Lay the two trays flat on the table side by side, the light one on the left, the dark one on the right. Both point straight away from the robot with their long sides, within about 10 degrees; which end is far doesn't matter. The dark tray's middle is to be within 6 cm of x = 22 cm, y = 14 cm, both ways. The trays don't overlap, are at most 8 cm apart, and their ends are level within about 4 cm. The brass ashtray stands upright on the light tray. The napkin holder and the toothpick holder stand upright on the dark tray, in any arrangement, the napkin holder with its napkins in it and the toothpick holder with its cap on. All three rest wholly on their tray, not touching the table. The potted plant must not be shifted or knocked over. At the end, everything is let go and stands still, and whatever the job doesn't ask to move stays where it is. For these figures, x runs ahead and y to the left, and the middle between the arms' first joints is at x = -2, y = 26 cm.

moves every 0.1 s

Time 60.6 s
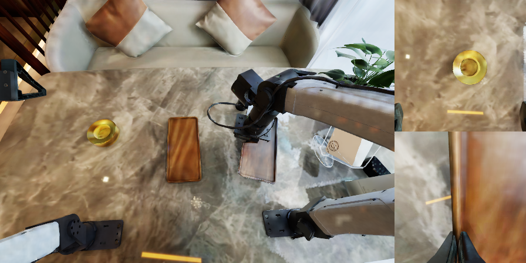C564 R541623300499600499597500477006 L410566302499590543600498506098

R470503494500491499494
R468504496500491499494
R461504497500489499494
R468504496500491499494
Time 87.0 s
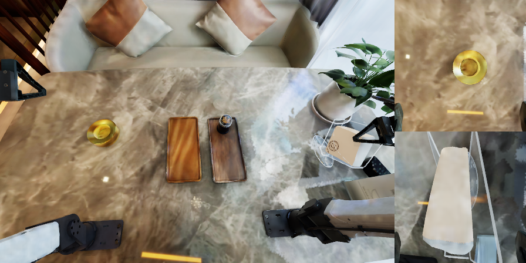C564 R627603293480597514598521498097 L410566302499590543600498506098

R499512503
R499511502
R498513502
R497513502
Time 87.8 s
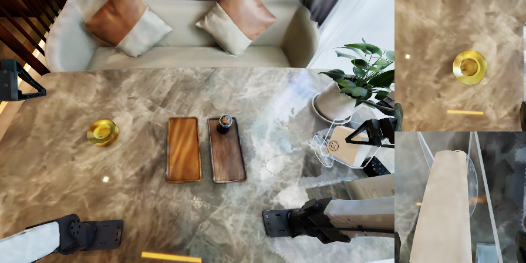C564 R626607294480597514598520498097 L410566302499590543600498506098

R498504500
R497504499
R497504499
R498503499
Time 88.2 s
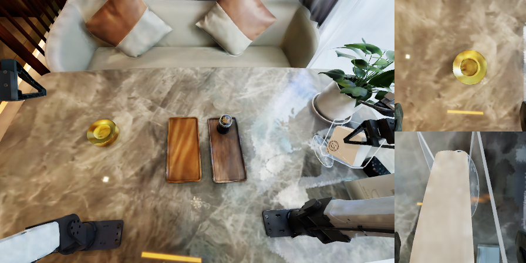C564 R626608294480597514598520498097 L410566302499590543600498506098

hold
hold
hold
hold
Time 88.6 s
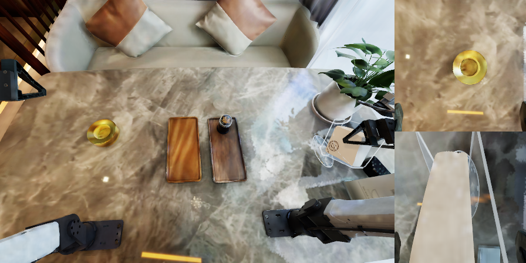C564 R626609294480597514598520498097 L410566302499590543600498506098

R500498499
hold
hold
hold
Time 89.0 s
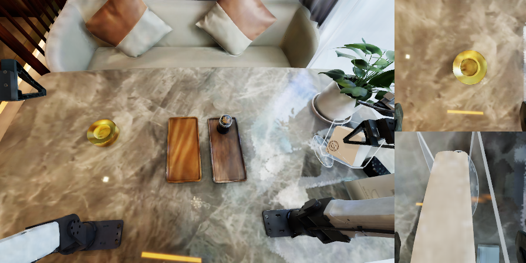C564 R626608294481597513598520498097 L410566302499590543600498506098

hold
hold
R500500500500500500460
R500500500500500500460
R500500500500500500460
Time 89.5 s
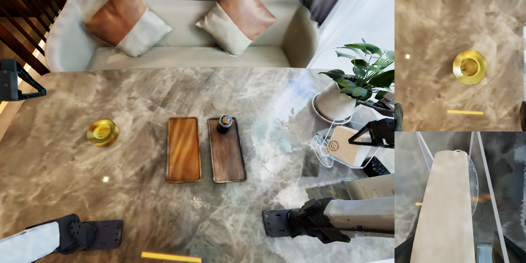C564 R626608294481597513598519498053 L410566302499590543600498506098

R500500500500500500460
R500500500500500500460
R500500500500500500466
R499500500501500500466
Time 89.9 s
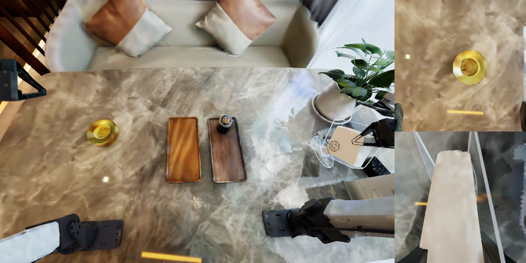C564 R626608294482597513598519498034 L410566302499590543600498506098

R499500500501500501466
R497494502
R494488503
R490478505
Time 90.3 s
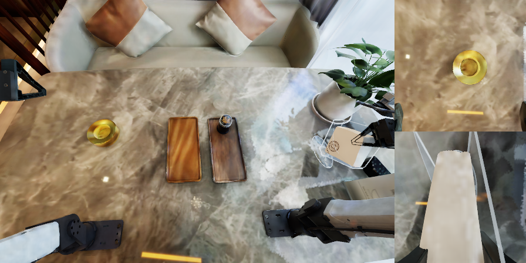C564 R625608294481597512598519498034 L410566302499590543600498506098

R488469507
R489467508
R490470506
R492480502
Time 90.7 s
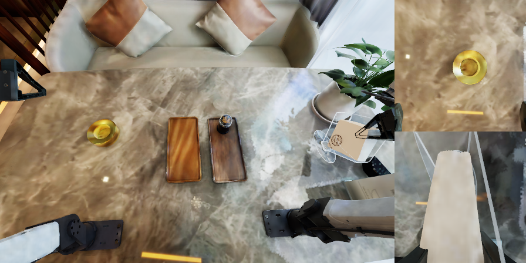C564 R622601296482598513598518499034 L410566302499590543600498506098

R495487501
R497491501
R498491502
R500492503
